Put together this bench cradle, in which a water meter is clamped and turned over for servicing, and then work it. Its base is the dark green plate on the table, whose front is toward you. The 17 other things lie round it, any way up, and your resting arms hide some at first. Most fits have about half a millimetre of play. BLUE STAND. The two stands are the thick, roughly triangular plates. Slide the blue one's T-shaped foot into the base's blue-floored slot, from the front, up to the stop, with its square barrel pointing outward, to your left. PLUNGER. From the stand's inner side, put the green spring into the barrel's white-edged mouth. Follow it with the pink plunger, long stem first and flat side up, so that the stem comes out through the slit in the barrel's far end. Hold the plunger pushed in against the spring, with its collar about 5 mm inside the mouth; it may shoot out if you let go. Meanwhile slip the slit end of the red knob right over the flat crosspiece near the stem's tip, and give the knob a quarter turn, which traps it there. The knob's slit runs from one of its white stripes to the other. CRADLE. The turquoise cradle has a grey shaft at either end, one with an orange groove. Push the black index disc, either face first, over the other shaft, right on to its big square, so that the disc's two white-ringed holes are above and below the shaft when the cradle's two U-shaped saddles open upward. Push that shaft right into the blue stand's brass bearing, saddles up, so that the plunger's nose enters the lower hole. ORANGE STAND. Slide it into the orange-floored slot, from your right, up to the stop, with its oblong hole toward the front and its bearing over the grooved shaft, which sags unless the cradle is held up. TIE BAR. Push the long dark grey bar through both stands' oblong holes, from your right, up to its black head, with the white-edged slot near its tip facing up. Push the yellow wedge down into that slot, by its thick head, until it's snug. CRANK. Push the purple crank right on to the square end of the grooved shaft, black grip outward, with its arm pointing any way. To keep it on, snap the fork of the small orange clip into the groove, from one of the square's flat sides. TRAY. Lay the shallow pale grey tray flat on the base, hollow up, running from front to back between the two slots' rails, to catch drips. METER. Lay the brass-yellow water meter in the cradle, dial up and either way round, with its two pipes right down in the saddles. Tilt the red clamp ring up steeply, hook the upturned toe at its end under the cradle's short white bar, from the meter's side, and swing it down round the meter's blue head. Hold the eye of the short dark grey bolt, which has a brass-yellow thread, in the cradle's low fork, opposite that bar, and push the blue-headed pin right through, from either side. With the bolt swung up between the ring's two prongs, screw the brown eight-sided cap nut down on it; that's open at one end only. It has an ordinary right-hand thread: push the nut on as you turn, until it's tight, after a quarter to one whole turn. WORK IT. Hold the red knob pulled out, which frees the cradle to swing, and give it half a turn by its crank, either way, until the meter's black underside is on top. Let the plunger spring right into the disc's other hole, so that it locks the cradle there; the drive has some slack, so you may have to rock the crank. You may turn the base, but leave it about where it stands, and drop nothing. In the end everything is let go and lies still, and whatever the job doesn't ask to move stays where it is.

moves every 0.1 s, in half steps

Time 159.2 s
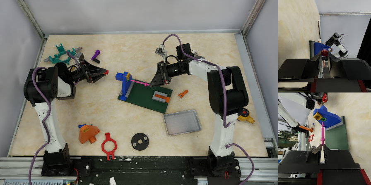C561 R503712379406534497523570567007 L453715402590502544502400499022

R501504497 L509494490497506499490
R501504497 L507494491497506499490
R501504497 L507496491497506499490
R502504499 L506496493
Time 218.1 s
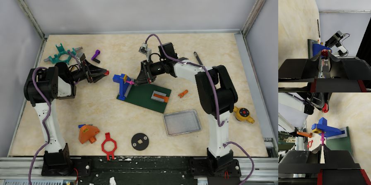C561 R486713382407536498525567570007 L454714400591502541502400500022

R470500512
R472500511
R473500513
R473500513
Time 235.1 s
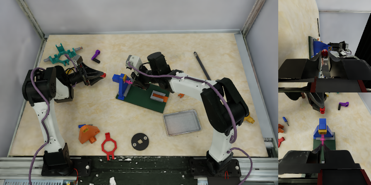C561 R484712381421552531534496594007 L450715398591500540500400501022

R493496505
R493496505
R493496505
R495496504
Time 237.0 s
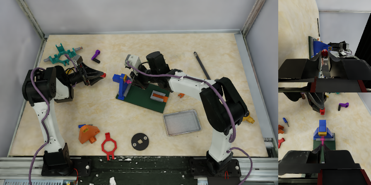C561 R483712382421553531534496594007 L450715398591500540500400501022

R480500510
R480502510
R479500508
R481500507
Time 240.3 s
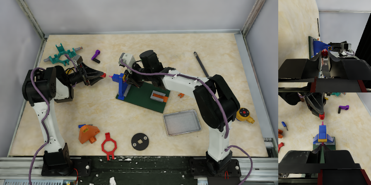C561 R477713384421552531535497594007 L450715398591500540500400501022

R490494502505498507495
R492494501504498505495
R496494500503496503495
R496494500
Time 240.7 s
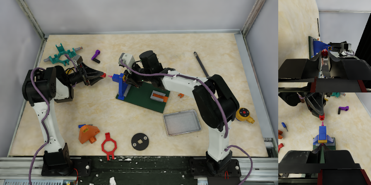C561 R476713385420551532535496594007 L450715398591500540500400501022

R497494499
R497494499 L506498500
R497494499 L511496500502502499490
R497494499 L513496499
R497494499 L516496498504504500490
R497494499 L523496498504506500490
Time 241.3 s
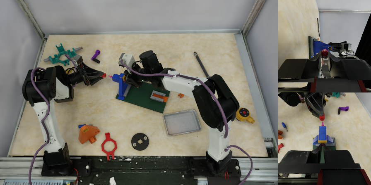C561 R476713385420551532535496594007 L450715397592500540500400501022

R497494499 L521496498504504500490
R497496499 L516496498
R497496499 L509496501
R497496499 L505496502
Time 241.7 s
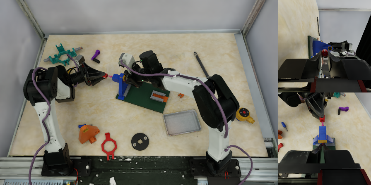C561 R476713385420551532534496594007 L452715397592500539500400501022

R497496499 L505496502
R497496499 L505496502
R497496499 L505496502
R497496499 L505496502
R497496499 L504496500
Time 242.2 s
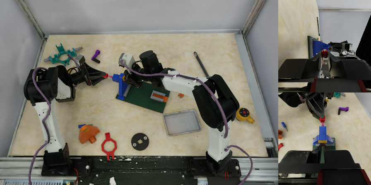C561 R476713385420551532534496594007 L453715397592500539500400501022

R497496499 L501496502
R497496499
R497496499
R497496499
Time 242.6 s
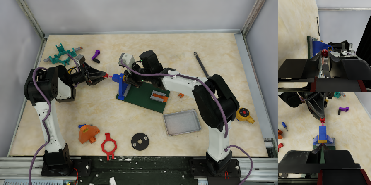C561 R476713385420551531534496594007 L453715397592500539500400500022

R497496499
R497496499
R497496499
R497496499
L502500499
L506500498
R497496499 L507498497
L511498496
L515498494
L517498494
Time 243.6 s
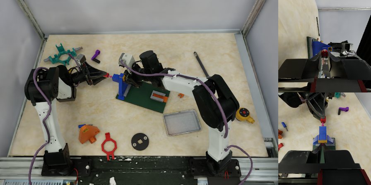C561 R476713385420551531534496594007 L454715397592500538500400499022

L516498492
L515498490
L513498490
L513498490
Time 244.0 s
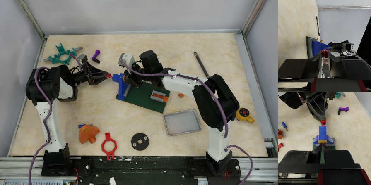C561 R476713385420551531534496594007 L456715397593500537500400499022

L513498490
L513498490
L515498490
L517498489
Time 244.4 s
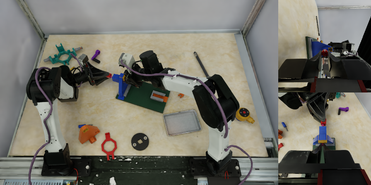C561 R476713385420551531534496594007 L457715397593499538500400499022

L520498486
L500500500500500500490
hold
hold
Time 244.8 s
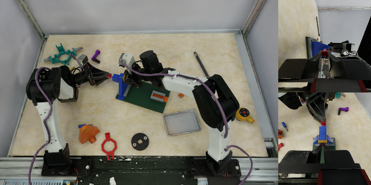C561 R476713385420551531534496594007 L457715397592499539500400498022

hold
hold
hold
hold
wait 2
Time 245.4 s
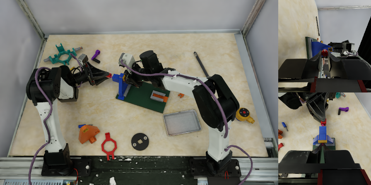C561 R476713385420551531534496594007 L457715397592499538500400498022

hold
L504502499496498500490
L506502500493498498490
L509502496493498498490
L513502495493498498490
L517502494493498498490
L521502494493498498490
L524502491493498498490
L528502489493498498490
L500500500500500500490
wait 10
L498500501496500500490
L494500502493500498490
L489502504493500498490
L483504506493500498490
L483504506
L485502506
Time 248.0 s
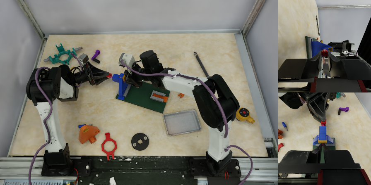C561 R476713385420551531534496594007 L457715397593500537500400498022

L485502506
L487504505
L485504506
L487504505
L489502504
L489502504
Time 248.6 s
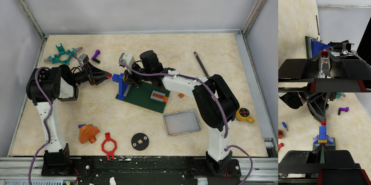C561 R476713385420551531534496594007 L457715397593500536500400500022

L489502504
L491502504
L496502501
hold
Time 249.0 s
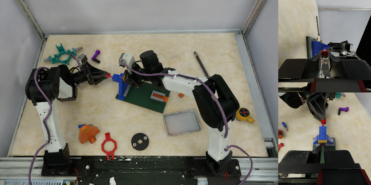C561 R476713385420551531534496594007 L455715397593500538499400501022

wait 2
L504500494504498500490
L509498490507496502490
L509496490509494501490
L509496490506494500490
L505498492506496500490
L505498492
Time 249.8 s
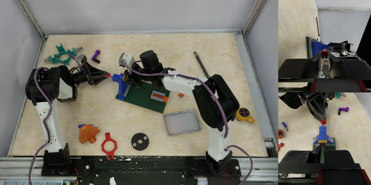C561 R476713385420551531534496594007 L455715397592499539499400499022

L505498492
L505498492
L505498492
L506498493
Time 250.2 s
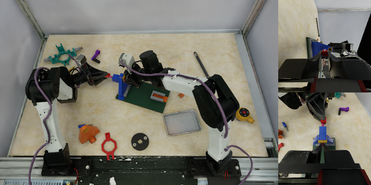C561 R476713385420551531534496594007 L455715397591498541499400498022

L506498493
L507498495
L507498495
L505498496
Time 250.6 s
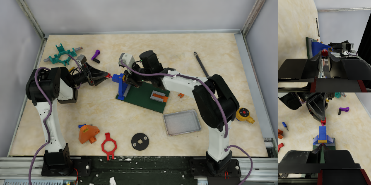C561 R476713385420551531534496594007 L456715397591498541499400497022

L503498497
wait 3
L499498496
L499496496
L499496496
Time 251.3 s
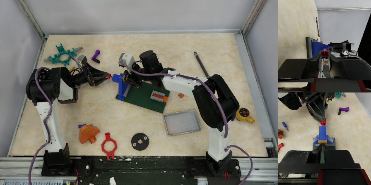C561 R476713385420551531534496594007 L456715396592498540499400498022

L497496499
L498494501
L498494501
L498494501
L498496501
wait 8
L500498500
L499496498
hold
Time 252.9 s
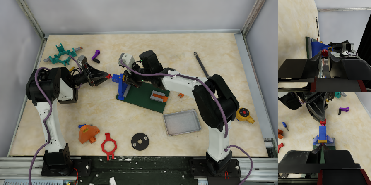C561 R476713384420551531533496594007 L456715396592499540499400498022

hold
R503498503
R503498503
R503498503
R503498503
R503498503
R501498504
L504498499503498501490
R503498503 L508496499
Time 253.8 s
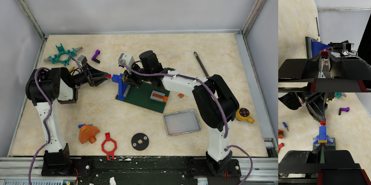C561 R476713384419551530533496594007 L456715396591499540500400498022

L510498498
R501498504 L512498498
R501500504 L516498496
R501498504 L519498495
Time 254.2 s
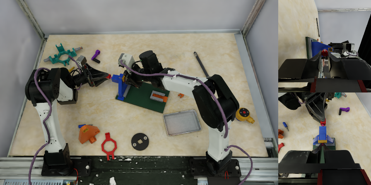C561 R476713384419551530533496594007 L456715395591499542500400498022

R501498504 L525498492
R501500504 L529498491
R501500504 L527496492
L526496494
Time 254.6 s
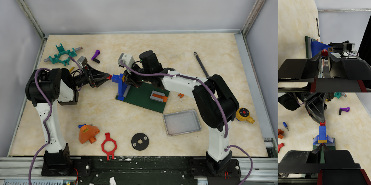C561 R476713384419551530533496594007 L457715395591499542500400498022

R501498504 L520496497
L516496498
L513498499
L513498499
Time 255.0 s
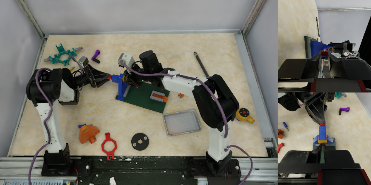C561 R476713384419551530533496594007 L459715394591499541500400498022

L510498498
L506498500
L503498501
L503498501
L503498501
hold
L500520496477502507490
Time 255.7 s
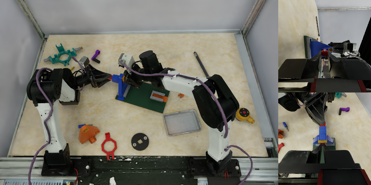C561 R476713384419551530533496594007 L459715394591499541500400498022

L501542491451502517490
L499542487436502523490
L499542481430502523490
L498540477427504522490
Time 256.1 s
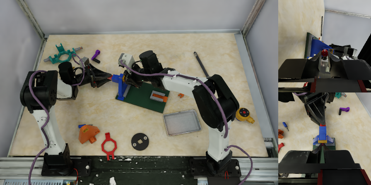C561 R476713384419551530533496594007 L459715394590516541509402518022

L497538475426506520490
L497536471422508520490
L497534465418506521490
L496530461412504523490
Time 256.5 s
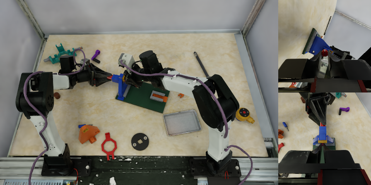C561 R476713384419551530533496594007 L459716393588535533518412544022

L496528457407504525490
L494524451399504526490
L493518449392504527490
L494512445385504525490
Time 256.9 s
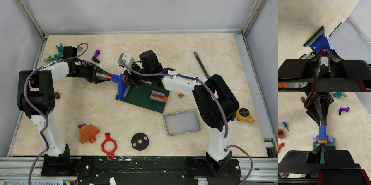C561 R476713384419551530533496594007 L458717393579559518531437571022

L493506443380502523490
L494500445382500522490
L493494449381498520490
L497496469403496514490
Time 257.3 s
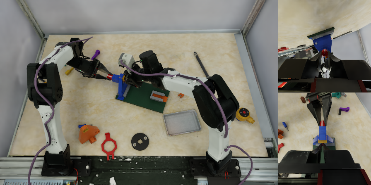C561 R476713384420551531534496594007 L458717392569572490539475589022

L499498487424496508490
L499498487443494503490
L499498486456492498490
R498500494 L497498482465488492490
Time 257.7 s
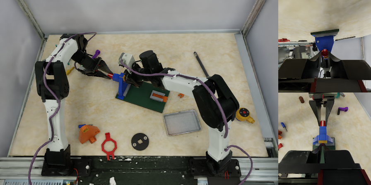C561 R476712385420551532535495594007 L458717392564574478542491591022

R498500494 L498498484469488491490
R498500494 L499500486470488490490
R498500494 L499500486473490491490
R498500494 L501500485475492490490
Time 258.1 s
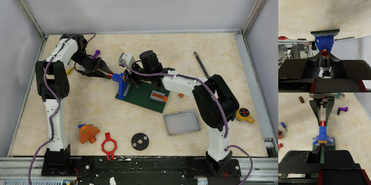C561 R476712385420551532535495594007 L458717392566571476539496592022

R498500494 L501498485480496493490
R498500494 L499498486486498497490
R498500494 L498500488492500501490
R498500494 L498500488
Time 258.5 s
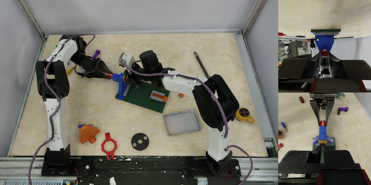C561 R476712385420551532535495594007 L458717392569568474536500593022

R498500494 L498500490
R499500496 L498500490
L499500492
L499502492
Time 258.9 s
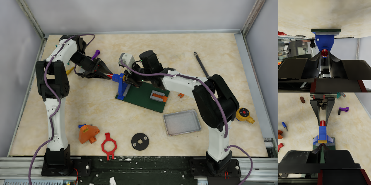C561 R476712385420551531534496594007 L458717391569567473536501593022

L500502494
L500502494
L500502496
hold
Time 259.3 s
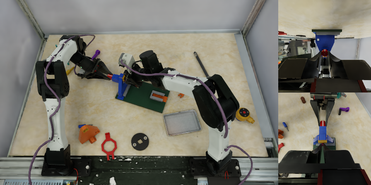C561 R476712384419551530533497594007 L458717391569567472536502593022

hold
hold
R501500502502502499514
R501500502502502499512
R501500502502502499510
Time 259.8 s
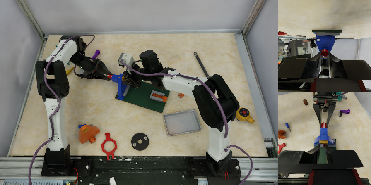C561 R475711384417549529531497595018 L458718391568568472536503593022

R508510505500508496500 L502496499
R509508507500508496500
R509510507500508496500
R509510507502508495500
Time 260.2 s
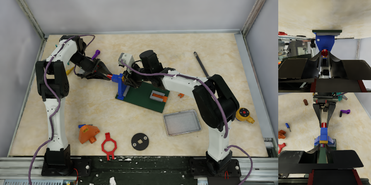C561 R475711384417549529531497595018 L458718391568568472536502593022

R509510507502508495500
R524506501502506495500 L502498499502500499514
R540500493502506495500 L502498499500500500514
R553496488500506494500 L502498499499500498513
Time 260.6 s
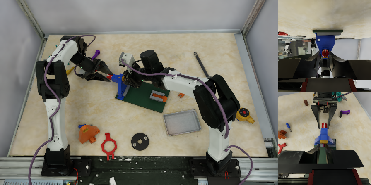C561 R475709384416547529531497595018 L459718390567568471537502593034

R563498486500508494500 L498498505
R560522488495510487500 L488498509
R560572488485514478500 L480490514
R566632483469518465500 L484490513
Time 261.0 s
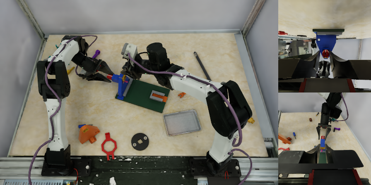C561 R474689384409528530527485595018 L459717389567568470538503593035

R568666482460520458500 L485490512
R571670483457520456500 L488498509
R571668483459522456500 L493502505
R566660483459520456500 L494502507
